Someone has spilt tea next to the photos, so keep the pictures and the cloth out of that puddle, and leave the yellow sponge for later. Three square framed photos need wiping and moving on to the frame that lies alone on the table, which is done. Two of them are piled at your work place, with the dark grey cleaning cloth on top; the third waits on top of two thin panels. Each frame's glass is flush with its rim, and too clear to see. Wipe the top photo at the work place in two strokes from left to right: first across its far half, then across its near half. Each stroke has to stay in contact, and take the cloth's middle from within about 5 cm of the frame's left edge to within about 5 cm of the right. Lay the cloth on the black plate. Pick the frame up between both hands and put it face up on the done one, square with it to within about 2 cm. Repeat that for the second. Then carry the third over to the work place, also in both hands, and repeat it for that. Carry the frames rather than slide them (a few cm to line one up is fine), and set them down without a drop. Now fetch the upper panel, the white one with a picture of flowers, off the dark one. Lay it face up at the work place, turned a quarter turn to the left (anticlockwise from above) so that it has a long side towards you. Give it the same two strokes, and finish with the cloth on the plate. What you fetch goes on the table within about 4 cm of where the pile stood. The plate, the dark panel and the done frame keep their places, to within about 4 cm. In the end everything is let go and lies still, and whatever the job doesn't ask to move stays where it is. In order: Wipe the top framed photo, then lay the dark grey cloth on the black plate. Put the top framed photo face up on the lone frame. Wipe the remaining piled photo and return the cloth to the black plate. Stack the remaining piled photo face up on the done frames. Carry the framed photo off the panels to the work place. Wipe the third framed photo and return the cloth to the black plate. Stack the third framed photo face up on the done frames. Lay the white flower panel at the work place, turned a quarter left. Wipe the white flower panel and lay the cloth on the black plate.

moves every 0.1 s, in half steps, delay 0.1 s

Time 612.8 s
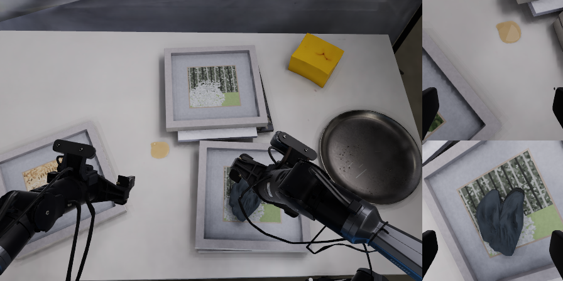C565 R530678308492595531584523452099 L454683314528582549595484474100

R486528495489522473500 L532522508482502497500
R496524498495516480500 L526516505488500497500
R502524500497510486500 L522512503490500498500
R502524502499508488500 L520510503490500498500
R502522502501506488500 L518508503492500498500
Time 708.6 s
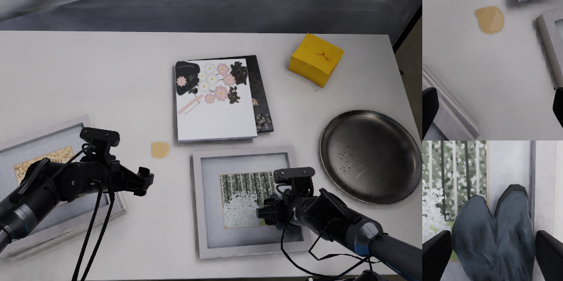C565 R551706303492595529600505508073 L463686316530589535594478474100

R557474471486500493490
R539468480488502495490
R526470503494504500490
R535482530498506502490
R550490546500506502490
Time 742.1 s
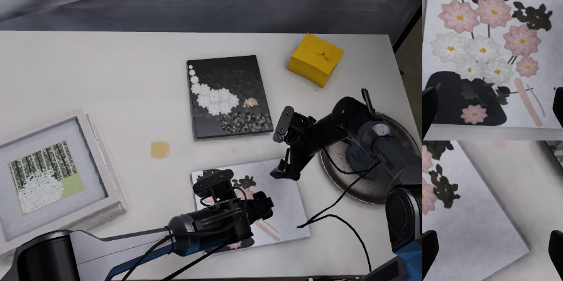C565 R549699332460592502543516589098 L518697297514596525592478532100

R578498508500550490500 L432476531512524499500
R578498508502550492500 L432476531512524499500
R578498506502550492500 L432478531512524499500
R578498508502550492500 L432478531512524499500
R578498508502550492500 L433478529510524498500
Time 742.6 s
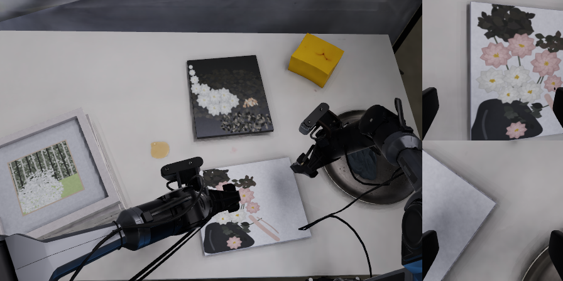C565 R564697333468594515572514568098 L502692303517594529596478516100

R578498508502550492500 L433478529510524498500
R578498508502550492500 L435478527510524496500
R578496508500550492500 L435478527510522496500
R580496508500550490500 L435478527510522496500
R580496508502550490500 L435478527510522498500
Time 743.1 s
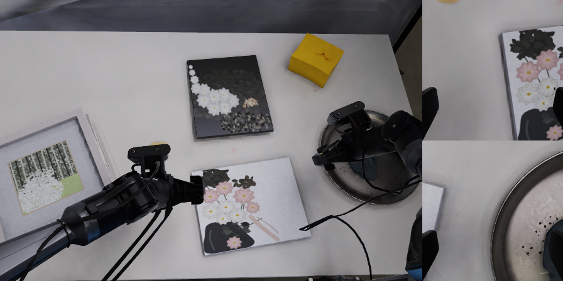C565 R580696335480595523592510539098 L485688309521592532598478499100

R582492512504550490500 L435478527510524498500
R577490514506548490500 L441478527510522498500
R555492513504534492500 L461484520508516496500
R549492514504530494500 L469486517508514496500
R545494512504526494500 L471488517508512496500
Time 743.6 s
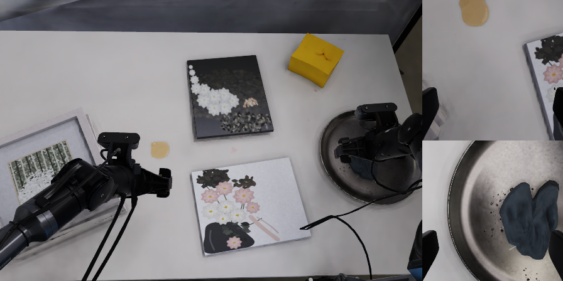C565 R594694335493596527600505508098 L472684313525591533597479485100

R545496512504526494500 L471486517508512496500
R540500510504522494500 L477488515506510496500
R527510511502516496500 L483490513504508498500
R519518511502510496500 L488492509504506498500
R513522511502506498500 L488494507
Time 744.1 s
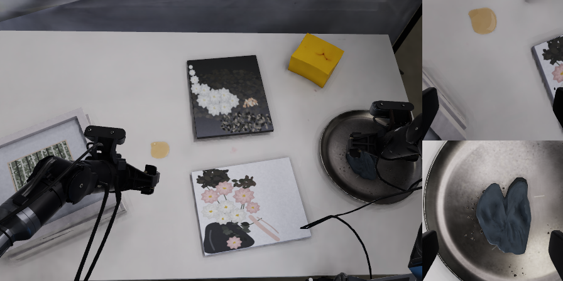C565 R601694336500596529600502493098 L466682315528590534595479478100

R512522509 L490494506502504498500
R510526504502504498500 L490494506502504498500
R508528502 L490494506502506498500
R506524502 L494496504
R504518502
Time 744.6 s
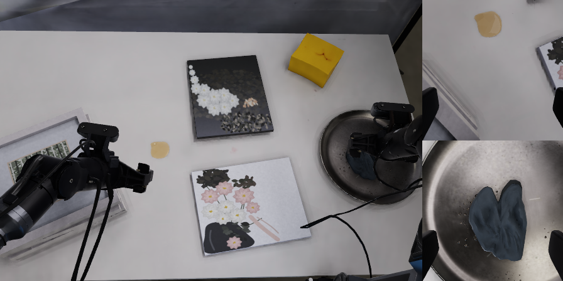C565 R602696337501596530600502491098 L463681316529589535594479474100

R502512502
R502512502 L504498502
R502512502 L504498502
R502512502 L504498502
R500510502
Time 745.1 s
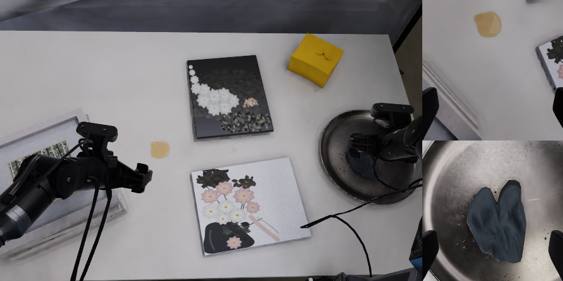C565 R603697337502595530600501491098 L463681316530589535594479474100

R500506500
hold
hold
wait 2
R502518510492500500500
R503538518486500501500
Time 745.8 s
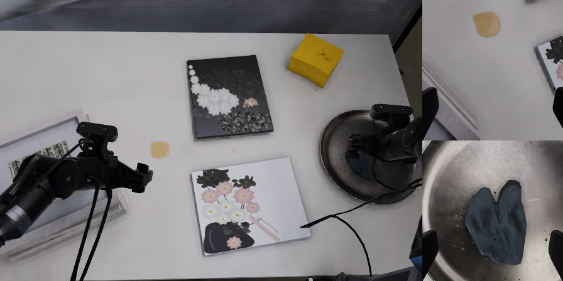C565 R603699337502596529600501490098 L463681316530589534594478474100

R503548520488500501500
R499548514490500500500
R498542510
R500536510
R500520510502498498464
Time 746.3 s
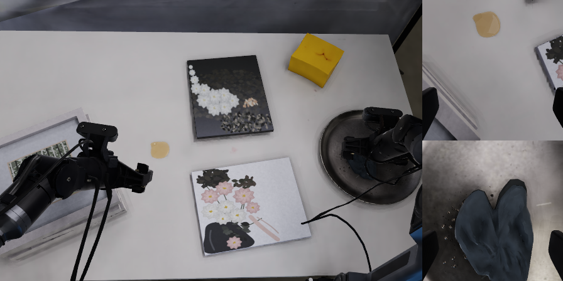C565 R604709339501598522599501488098 L463681316530589534594478474100

R498508506502498500464
R498502502500498500477
R496500502500498500489
R496500502500498500489
R496500502500498500489
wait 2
R496476500
R496452500
R490444498
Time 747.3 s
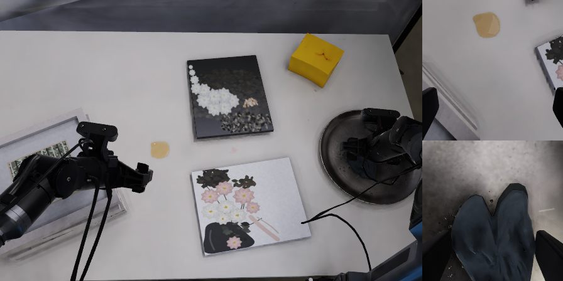C565 R604710339501598522599501489073 L463681316530589535594478474100

R486440499
R460456494502498500490
R439470487502496500490
R427480480500494500490
R421488476500494500490
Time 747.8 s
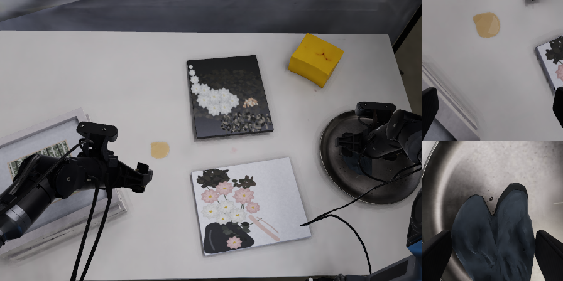C565 R595703338500597522600502492073 L463681316530589535594478474100

R421492476
R423492480502496498490
R423492482502496498490
R423492484504496498490
R425492484504496500490
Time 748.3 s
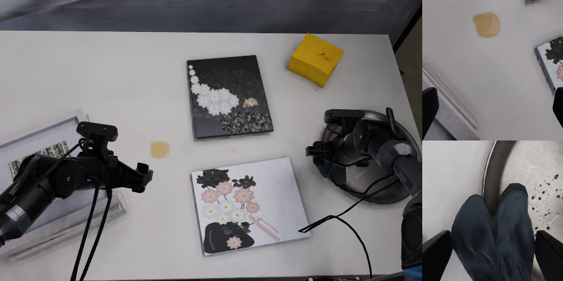C565 R578703333499598520600502497073 L463681316530589535594478474100

R425492484
R423492486504496500490
R423492486
R423494484504496500490
R423494484504496500490
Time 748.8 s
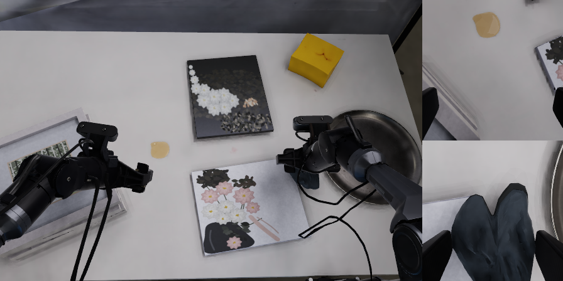C565 R560703329498598520600501502073 L463681316530589535594478474100

R423494484504496500490
R423494486504496500490
R421494486502496500490
R422496488
R423496486502496500490
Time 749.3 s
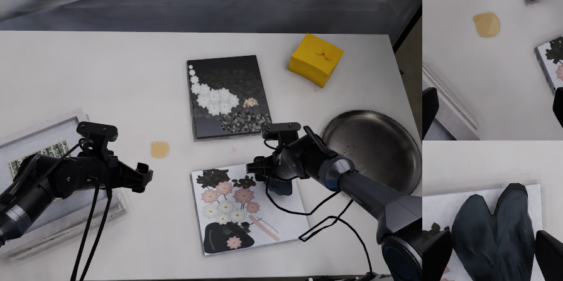C565 R543703325497598522600502507073 L463681316530589535594478474100

R423496484
R425496484500496500490
R423496484
R423496484500496498490
R423496486500496498490
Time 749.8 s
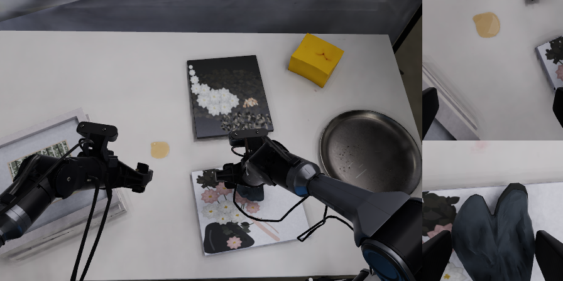C565 R526704321495598522599503511073 L463681316530589535594478474100

R427496486
R434496489500498498490
R444496489502498498490
R456496492
R468496494502500498490
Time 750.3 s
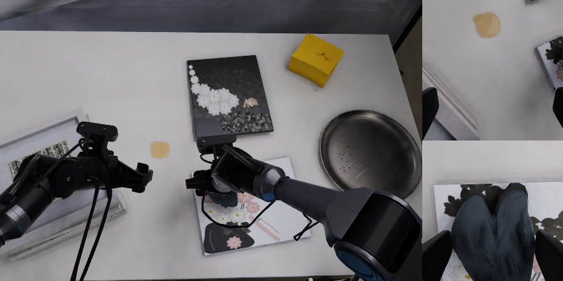C565 R510704317494598521599503515073 L463681316530589535594478474100

R474494499500500498490
R480494499
R482494499
R484494499500500500490
R486494499
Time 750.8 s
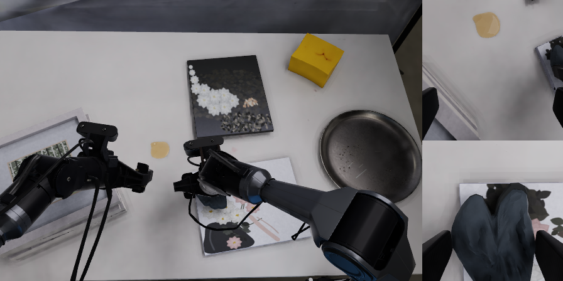C565 R505705316494597521599502517073 L463681316530589535594478474100

R486494499
R484494497
R490494500
R496494500
R500494502
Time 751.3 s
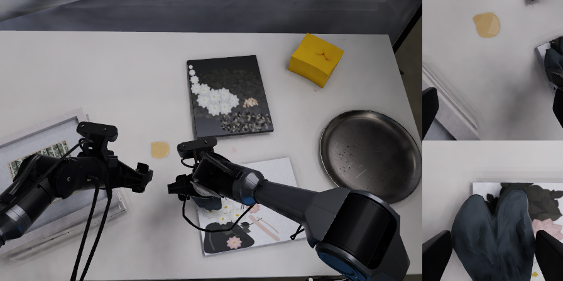C565 R502705316494597521598503518073 L463681316530589535594478474100

R502494502
R502494502
R502494502
R502494502
R500496502
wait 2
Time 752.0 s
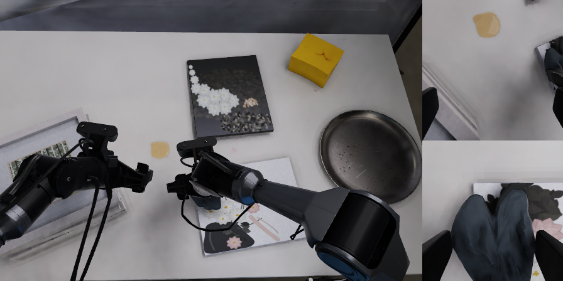C565 R501704316494598521599502517073 L463681316530589535594478474100

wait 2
R500508500
R500518500
R500536500
R500552500502496500490
R508548500
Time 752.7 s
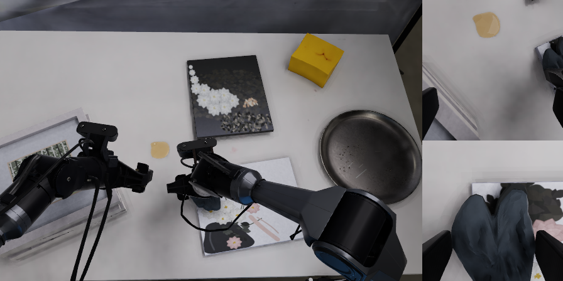C565 R501707316494598521599502516073 L463681316530589535594478474100

R516534503
R544524506
R572526512
R595526517
R611530513496498490490
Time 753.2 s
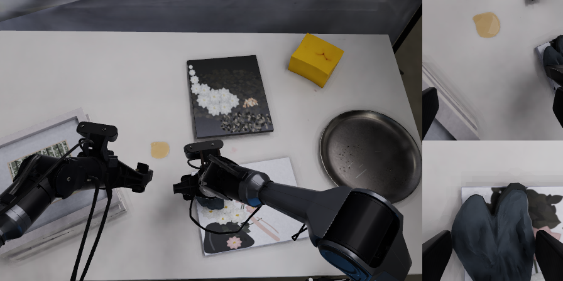C565 R505708318490596524598506517073 L463681316530589535594478474100

R616532508495498488490
R614532504493498488490
R614532502492496490490
R614530500492496490490
R612530497492498492490
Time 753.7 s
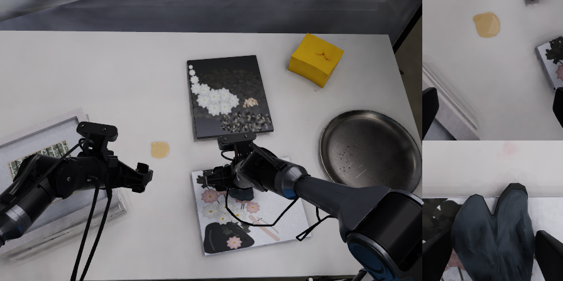C565 R523708323491596526598505517073 L463681316530589535594478474100

R610530495492498492490
R608530493492498492490
R608528493490498492490
R607528491490498494490
R605526491490498494490
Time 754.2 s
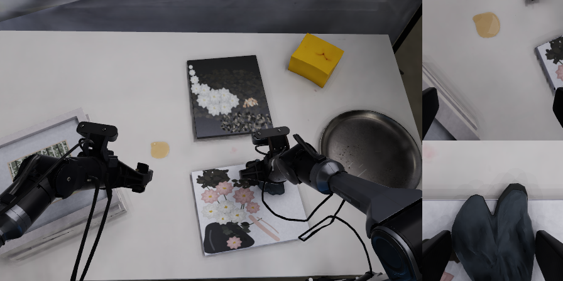C565 R543709327493596526599503517073 L463681316530589535594478474100

R579500486492498496490
R553476481492500496490
R517470473492500498490
R491470476
R461480472
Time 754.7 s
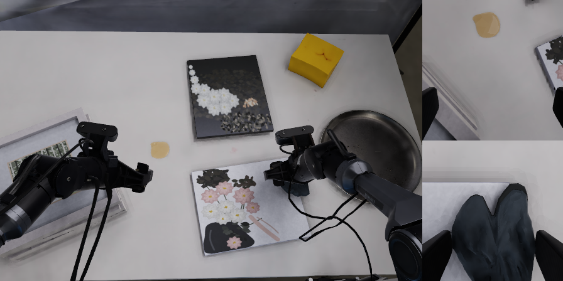C565 R555706325496598522598500518073 L463681316530589535594478474100

R440488461
R430494453
R432500449
R435502447
R435502447498502500490
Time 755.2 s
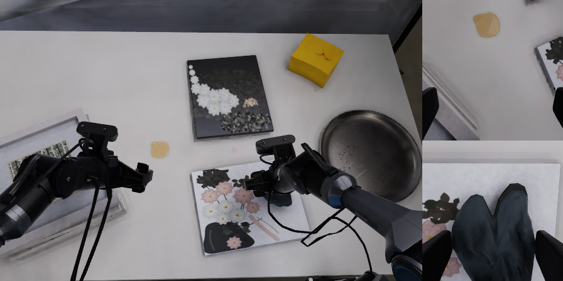C565 R541704317495597522598501518073 L463681316530589535594478474100

R435502447
R434500449
R432500453500500502490
R432502455
R430504453
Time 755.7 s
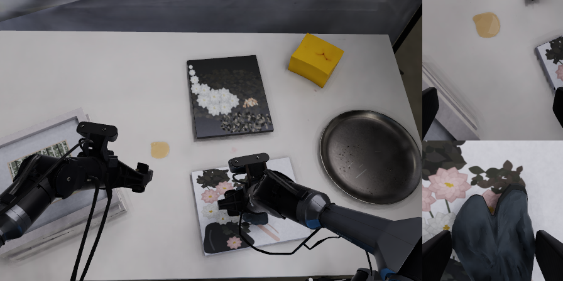C565 R527704306494597522598502518073 L463681316530589535594478474100

R432504453
R432504453
R432504453
R434504453
R452512466
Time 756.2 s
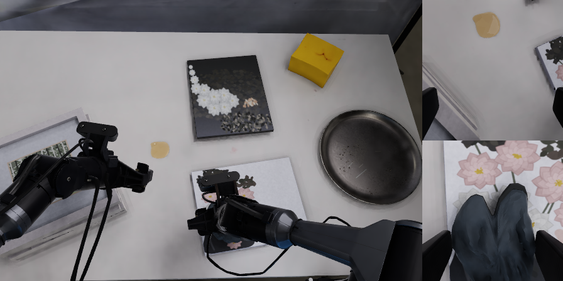C565 R511704296493597522598503518073 L463681316530589535594478474100

R469520478
R487536489
R494550496
R506542500
R518532503
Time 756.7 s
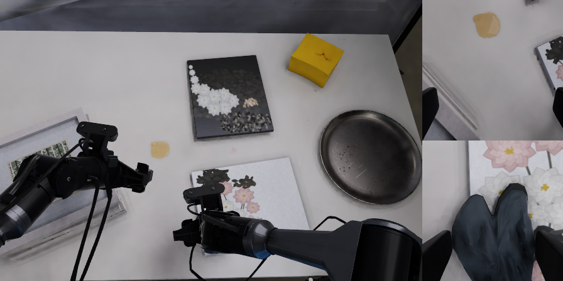C565 R506709292495597522599502517073 L463681316530589535594478474100

R548526506
R578526510
R601526513496500494490
R618530512495500488490
R624530508495500486490
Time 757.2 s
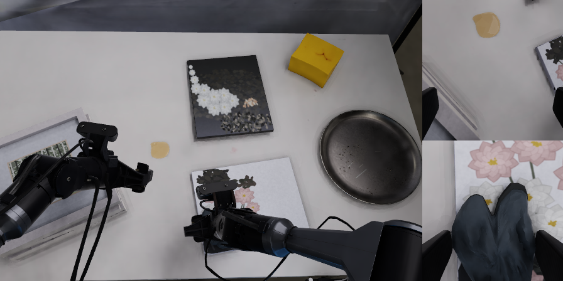C565 R511708295487596525598509518073 L463681316530589535594478474100

R624530506495498486490
R624528502495498486490
R624528500493498486490
R622528498493498486490
R620528494493498488490
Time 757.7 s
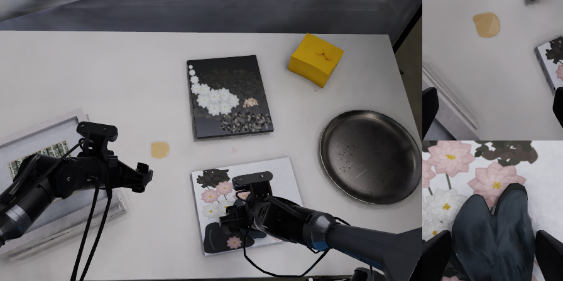C565 R530709301488596526598507517073 L463681316530589535594478474100

R619526492493498488490
R615526490490498490490
R613526487490498490490
R609526485490498490490
R587488482488498491490
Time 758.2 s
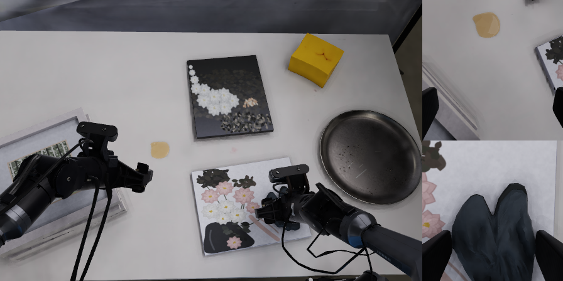C565 R550709306491596528598504517073 L463681316530589535594478474100

R567448477488500491490
R558446497490504496490
R555458527496508500490
R560480547500508500490
R563492553500510500490
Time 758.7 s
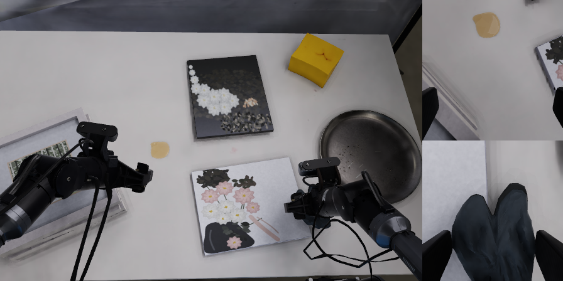C565 R565702306496597523599501513073 L463681316530589535594478474100

R565500553500512500490
R565502555500512502490
R565500555500512502490
R565500559502512500490
R567500559502512500490
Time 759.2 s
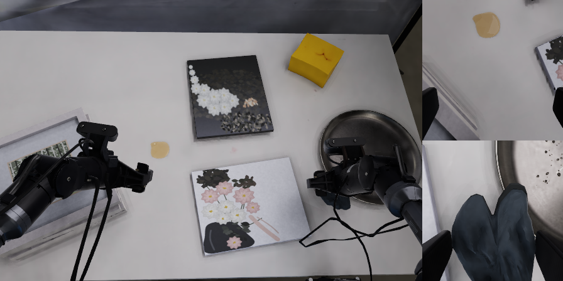C565 R579701318498597522600501504073 L463681316530589535594478474100

R567502557500512500490
R567502557500512500490
R567502555500512502490
R565502553500514502490
R566504551500514502490
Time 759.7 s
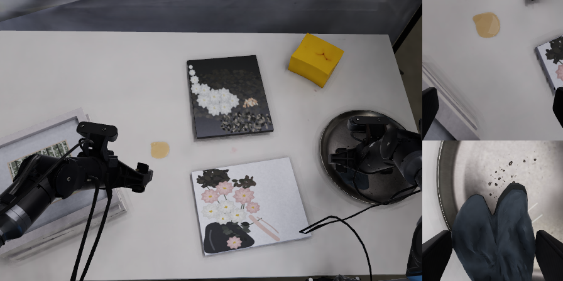C565 R593701330501597523600500495073 L463681316530589535594478474100

R566506551500514502490
R550516538500510500490
R535526526500506500490
R517544513
R511554511
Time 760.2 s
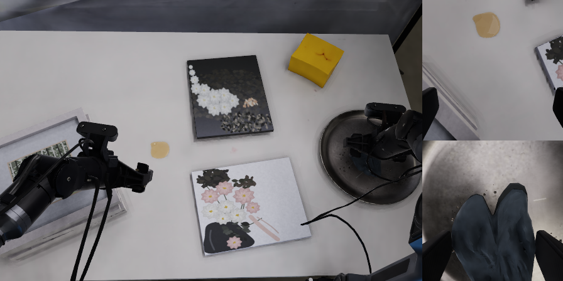C565 R603704338502598521599501488073 L463681316530589535594478474100

R508548508
R504542502
R502526500502502500527
R502514500502502502527
R502510498502502502518
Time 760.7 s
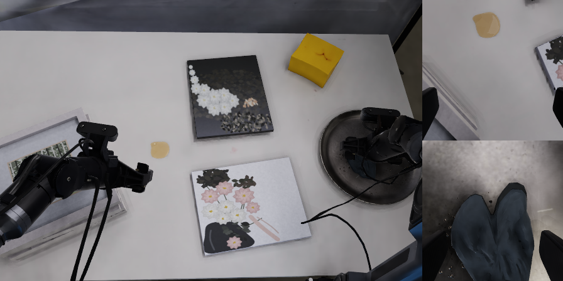C565 R604711340503598522599500488089 L463681316530589535594478474100

R502508498
R502508498
R502508496
R500506496
R500480492
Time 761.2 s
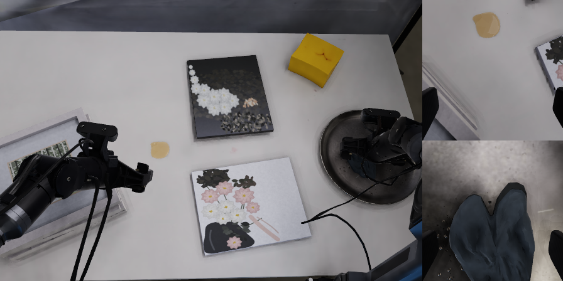C565 R604712340502597523599501487098 L463681316530589535594478474100

R501452488504500500500
R501414480508500498500
R499386474510500498500
R497388472508500498500
R497400474506500500500
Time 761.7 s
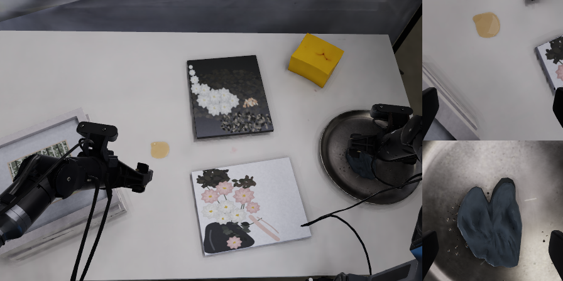C565 R604699337503596527599501487098 L463681316530589535594478474100

R499436486
R498466494
R498484498
R498488500
R500488500
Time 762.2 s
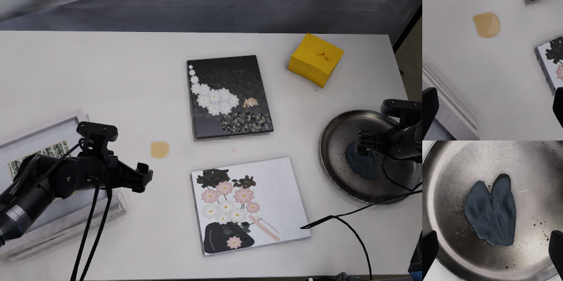C565 R604690334503596529599501487098 L463681316530589535594478474100

R500488500
R500490502
R500492502
R500496500
hold
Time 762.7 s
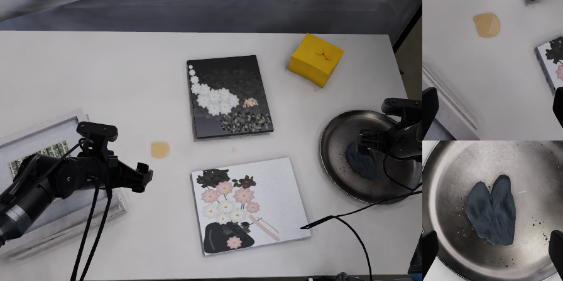C565 R604689334503596529599501487098 L463681316530589535594478474100

hold
hold
hold
hold
hold
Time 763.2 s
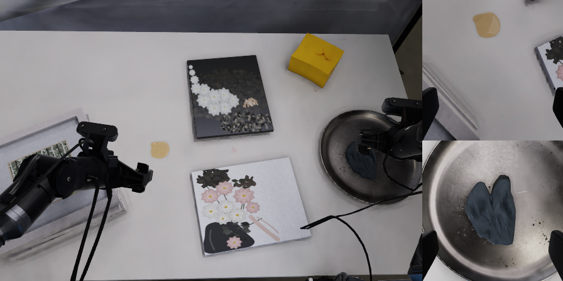C565 R604688334503596529599501487098 L463681316530589535594478474100

hold
hold
hold
hold
hold
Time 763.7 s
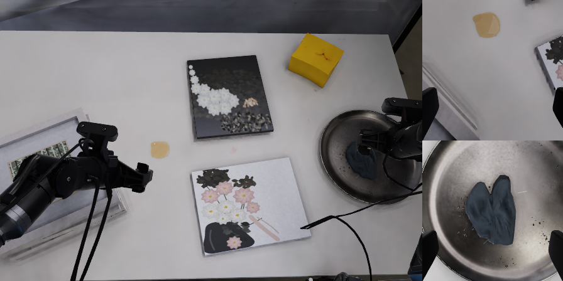C565 R604688334503596529599501487098 L463681316530589535594478474100

hold
hold
hold
hold
hold
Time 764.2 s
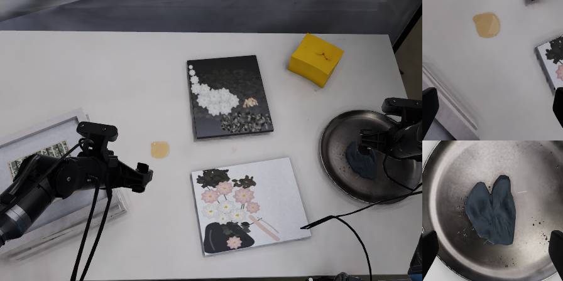C565 R604688334503596529599501487098 L463681316530589535594478474100

done
